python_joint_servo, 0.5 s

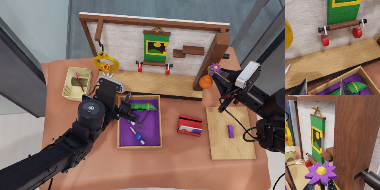R joints -6 102 37 71 -53 1, 423 -210 220, 68 73 0, 73 -68 3, 16. L joints -33 97 43 28 -5 -4, 395 56 147, 77 -42 -47, -46 -89 5, 38. Camera 126 -3 813, 37 0 -93, -3 -100 -1
right.servo_j([-0.106, 1.789, 0.641, 1.233, -0.928, 0.010])
right.gripper.move(0.016)
left.servo_j([-0.579, 1.690, 0.754, 0.494, -0.088, -0.074])
left.gripper.move(0.038)

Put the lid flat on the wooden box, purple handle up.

right.servo_j([-0.121, 1.782, 0.625, 1.246, -0.944, 0.014])
right.gripper.move(0.019)
left.servo_j([-0.405, 1.638, 0.916, 0.047, -0.039, -0.045])
left.gripper.move(0.039)
